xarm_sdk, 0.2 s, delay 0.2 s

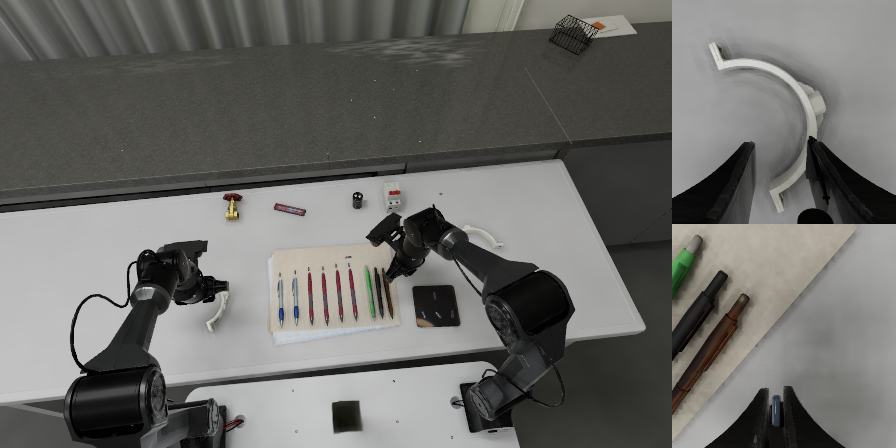R 290 -166 55, 2 -2 -100, 64 -77 2, 4. L 261 294 87, 27 1 -96, 2 -100 0, 29. Camera -109 9 942, 52 -2 -85, -8 -100 -2
right.set_servo_cartesian([290.3, -165.7, 54.9, 178.7, 0.0, 39.7])
right.set_gripper_position(32)
left.set_servo_cartesian([261.2, 294.5, 87.3, -180.0, -15.6, 1.1])
left.set_gripper_position(247)

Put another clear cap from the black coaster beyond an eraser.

right.set_servo_cartesian([313.9, -107.0, 65.2, 178.7, -1.0, 54.8])
right.set_gripper_position(0)
left.set_servo_cartesian([261.0, 294.5, 87.3, -179.9, -15.5, 1.1])
left.set_gripper_position(259)
